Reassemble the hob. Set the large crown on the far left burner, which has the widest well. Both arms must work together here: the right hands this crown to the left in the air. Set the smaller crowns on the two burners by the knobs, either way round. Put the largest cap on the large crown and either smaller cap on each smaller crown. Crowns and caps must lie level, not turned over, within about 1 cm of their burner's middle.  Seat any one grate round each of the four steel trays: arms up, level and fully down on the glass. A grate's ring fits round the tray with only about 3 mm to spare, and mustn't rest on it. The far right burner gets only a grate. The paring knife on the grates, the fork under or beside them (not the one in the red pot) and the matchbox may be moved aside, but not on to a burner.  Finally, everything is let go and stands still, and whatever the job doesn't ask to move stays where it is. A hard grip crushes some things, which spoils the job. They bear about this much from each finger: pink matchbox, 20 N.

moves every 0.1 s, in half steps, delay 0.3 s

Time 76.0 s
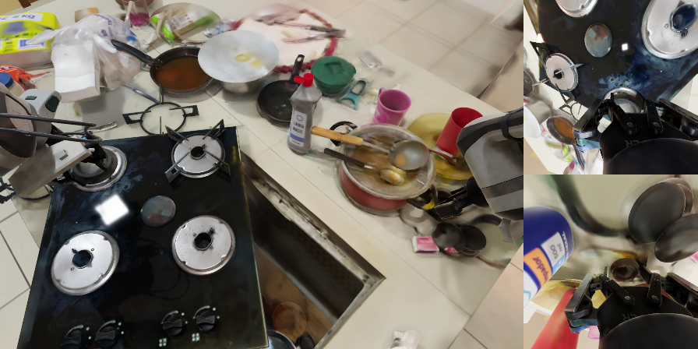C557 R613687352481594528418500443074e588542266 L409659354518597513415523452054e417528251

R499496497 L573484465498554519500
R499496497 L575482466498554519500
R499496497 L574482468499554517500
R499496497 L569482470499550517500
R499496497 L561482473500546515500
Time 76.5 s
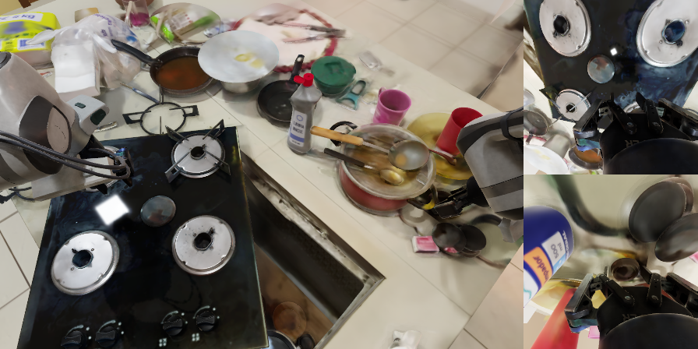C557 R613687352481594528418501443074e588542266 L423660346511599505403512481054e420526248

R499496497 L549482479500540513500
R499496497 L530482487502526510500
R499496497 L519488493502520510500
R499496497 L512494497503516508500
R499496497 L512498499503516508500
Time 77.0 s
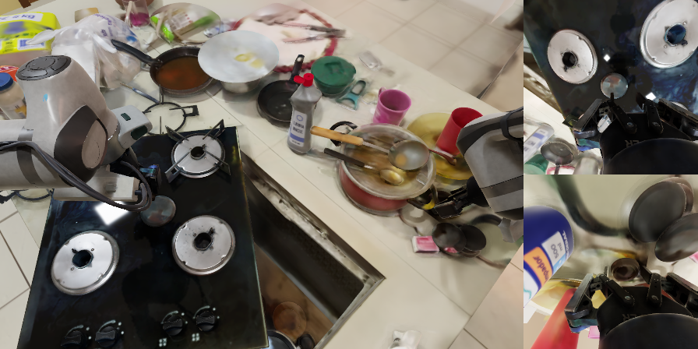C557 R613687352481594528418501443074e588542265 L436661341505600499400505507054e423526246

L513500500503514508500
L512502503505512509500
R500500496 L513504506506512507500
R498502495 L511506509506512507500
R498502495 L510508511506512507500
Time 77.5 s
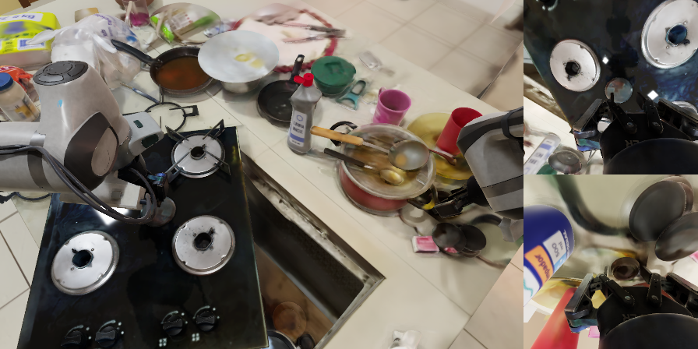C557 R613686352481594529418501443074e588542265 L438662338503600498401504513054e423526246

R500500496 L508504517507508508500
L504502520508506506500
L503502523508506506500
L500500524508504506500
L500500524508504506500
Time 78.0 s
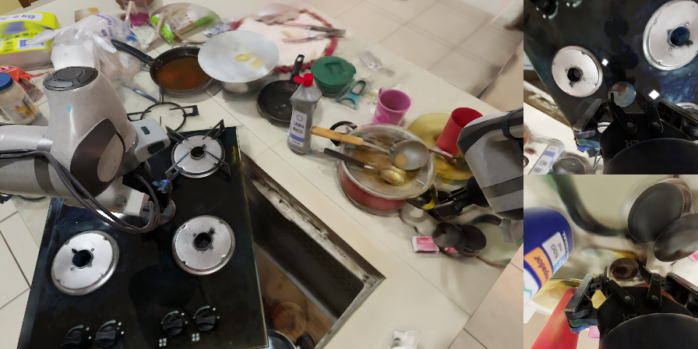C557 R612686352481594528418500443074e588542265 L440663336503600497401503517054e424526246

L500500524508504506500
L502502521506502505500
L502502514
L500502509
L499502508
L498500505
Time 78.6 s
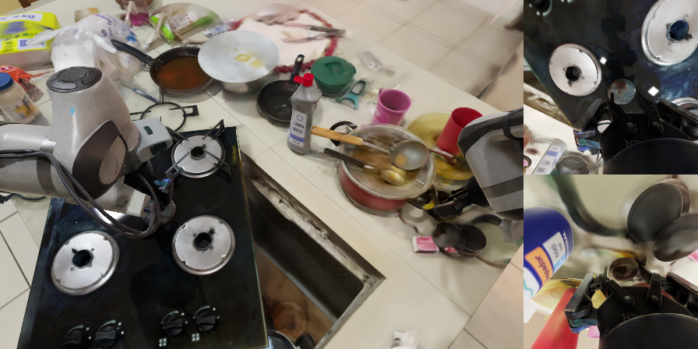C557 R613686352481594529418501443074e588542265 L440663338500600500402500520054e424526246

L498498505
L498498504
hold
hold
hold
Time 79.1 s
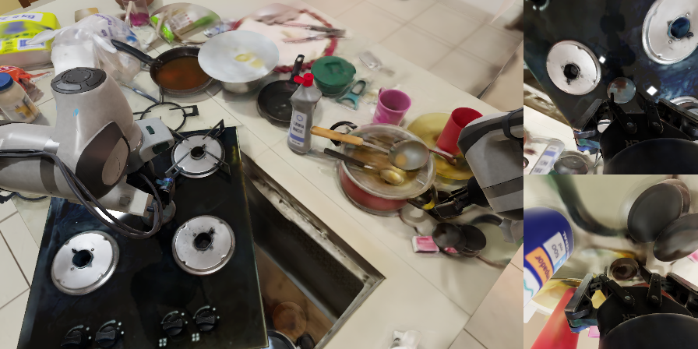C557 R613686352481594529418501443074e588542265 L440663339500600501402500518054e425526247

hold
R500502500500498500474 L501500498498500499534
R500502500500498500474 L501500498498500499534
R500502500500500500475 L501500498498500499533
R500502500499500502488 L501500498498500499522
R499502502499500502488 L501498498498500499510
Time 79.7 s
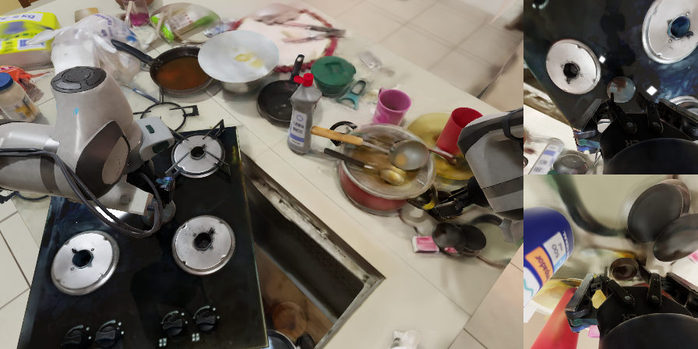C557 R613686352481594529418501443061e588542265 L440663339500600501402500518072e425526247

R497502501499500502488
hold
hold
hold
hold
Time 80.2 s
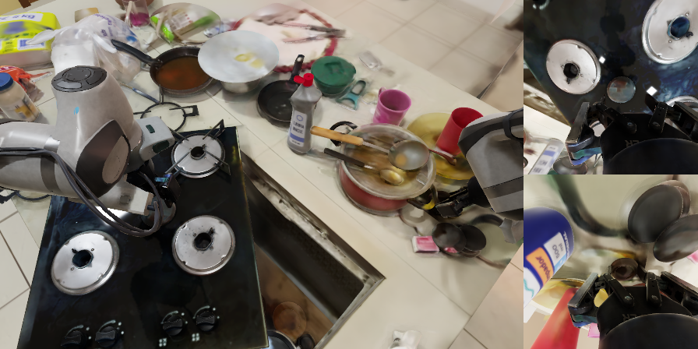C557 R613686352481594528418500443061e588541265 L440663339500600500402500518088e425526247

hold
hold
R504480495 L503518499
R508458488 L504536500
R515438482 L504546500
R516426479 L507550503
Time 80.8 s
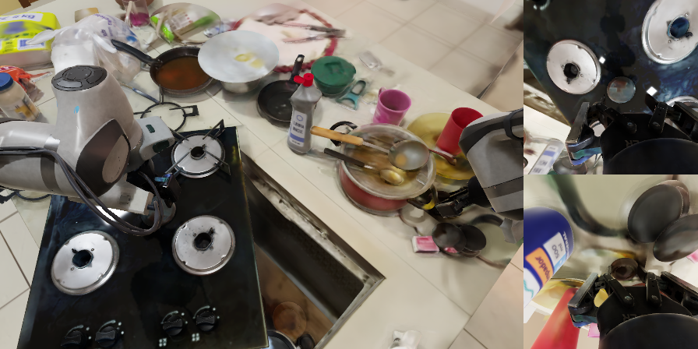C557 R612686352480594528418500442061e588540264 L440664339499600500402500518088e425527248

R511430476 L510542507
R504438476 L509532509
R502448477 L509520509506502496500
R501458478 L508514510506502496500
R501464483 L509510509504502495500
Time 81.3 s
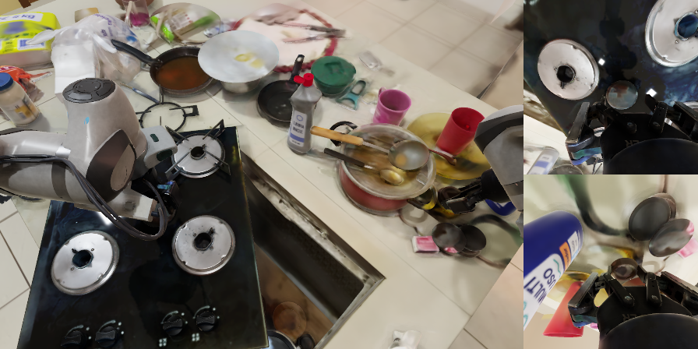C557 R615677350479594528419499442061e589537259 L439671338498600498402499518088e427528251

R500468485 L508510506504502495500
R501470487 L508510506504502495500
R501476489 L507514508504502495500
R499482493 L507520508504502495500
R499486493 L507520508504504495500
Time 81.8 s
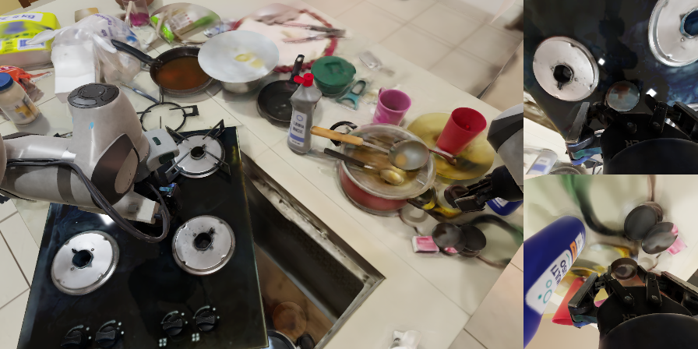C557 R616672348479594528419499442061e589534255 L439672338498600498402499517088e427529253

R498488495 L507518508505504498500
R498488495 L505512509505504498500
R498486495 L505508509506502496500
R497488497 L505504509504502495500
R499490497 L506504507504502495500
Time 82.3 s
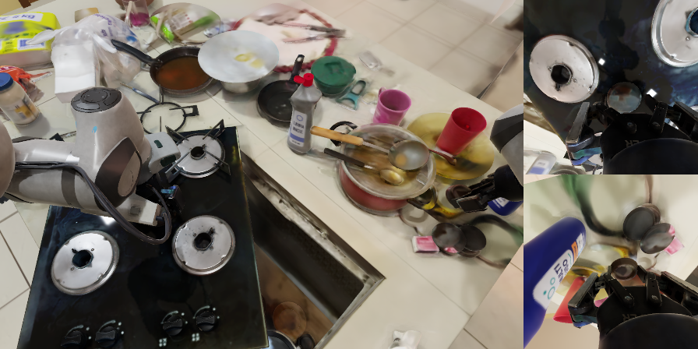C557 R616672347479594528419499442061e588533254 L440674338498600498402499518088e428530254

R501494498 L505504504
R504498500 L501504503
R506502501
R505504502
R503504503
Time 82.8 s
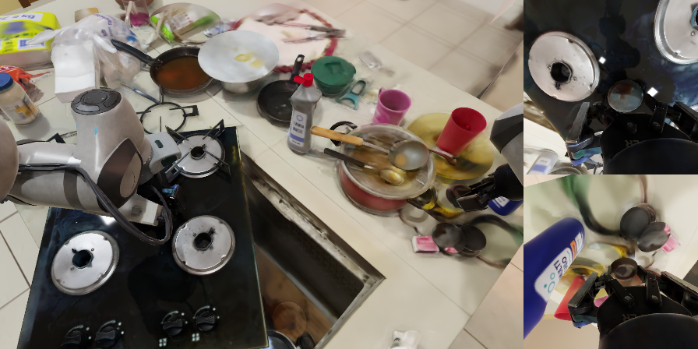C557 R615670347479594528418499443061e588532252 L440675340500600500402500518088e428530255

R501504503
R501504503
R501504503
R499504502
R499504502
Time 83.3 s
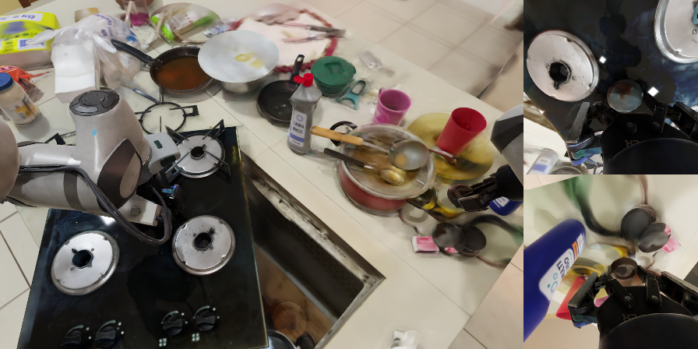C557 R616670347480594528418500443061e588532252 L440675340500600500402500518088e428530255

R499504502
R499504502 L501498498500500500477
R501504503 L501496498500500500477
R501504503 L501496498500500500478
R501504503 L501498498500500500486
R501504503 L500498500500500500486
L500496500500500500486
hold
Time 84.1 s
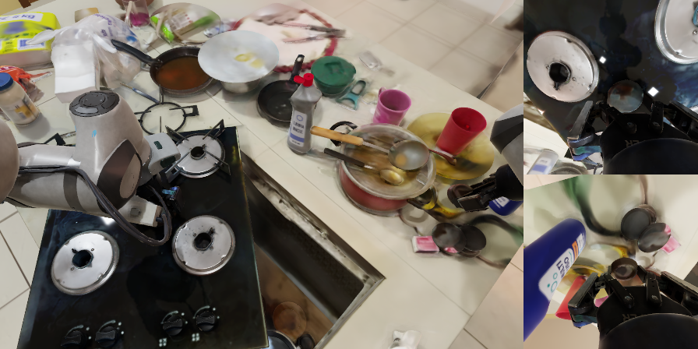C557 R616670347480594528418500443060e588532252 L440675339500600500402500518079e428530255

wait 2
R501498503
R501498503 L500450500
R501498503 L500402500
R501498503 L501404498
L498420495
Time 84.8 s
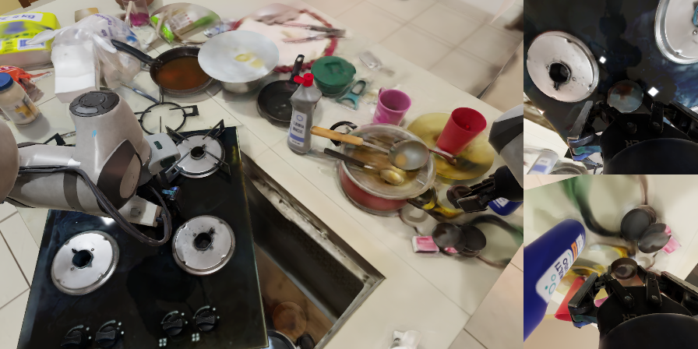C557 R616670347480594528418500443060e588532252 L441674340501600500402501518079e427529253

L491452491
L486482492499500508490
L484498491497500507490
L488500492498498505490
L495498496
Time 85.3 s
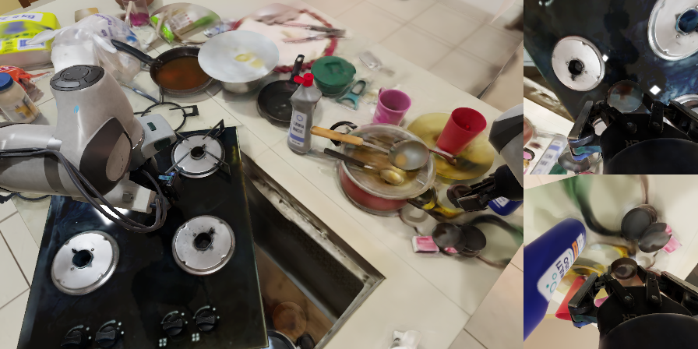C557 R616670347480594528418500443060e588532252 L441663340502600501402502519079e425526247

hold
L502496501
L502496501
L502496501
L499496502
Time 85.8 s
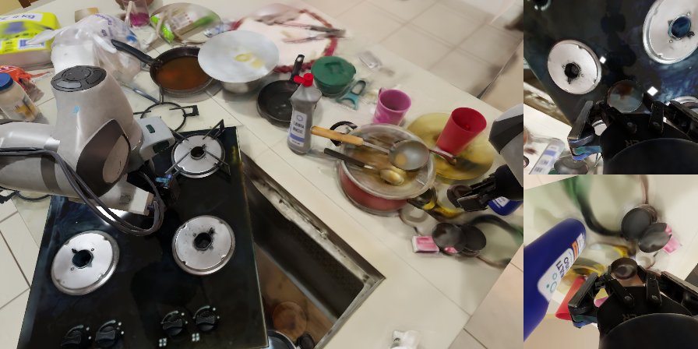C557 R616670347480594528418500443060e588532252 L440663339500600500402500518079e425526247

L499496502
hold
hold
hold
hold
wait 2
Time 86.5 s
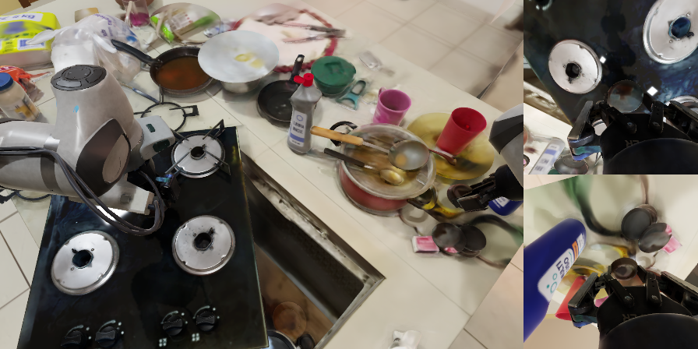C557 R616670347480594528418500443060e588532252 L440663339500600500402500518079e424526247

R495492472 L477496516
R491486443500498500490 L456494533
R486478415 L436490548
R487472417 L443494544
R469464413503496499490 L437498551
R452460412503494497490 L438502555
R437460407503492497490 L432506563497506501490
R444466424503494497490 L447512555497506501490
R433468430503494497490 L445516558
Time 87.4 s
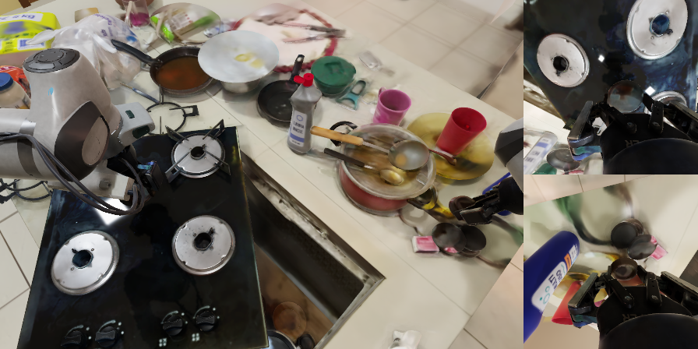C557 R613669335479594527418498443060e587528245 L428658346500600501401500516079e422526248

R427470434 L444518560
R415472431 L437516566
R428476441 L449518558
R425474442503498497490 L446518561
R424474441 L445518563
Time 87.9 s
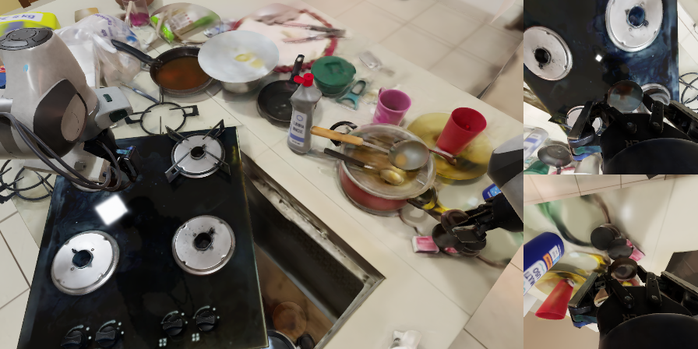C557 R603666327479594526420499440060e586524235 L418656353499600501401498517079e421528251

R415472440 L438516568498504495490
R429476448 L453518560498504495490
R426476451503498499490 L453524560499504493490
R421476455 L455530561499504493490
R412476456 L450534565499504493490
